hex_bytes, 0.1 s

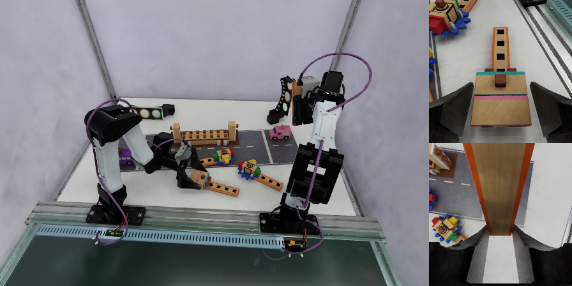R 302 579 734, -17 62 77, 98 1 21, 31. L -58 776 619, 94 17 -30, -31 1 -95, 80. Camera 819, -1 69 73, 100 1 0

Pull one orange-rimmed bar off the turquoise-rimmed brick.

800800800800800800FFF86A8107EB7FC7FD7F7170
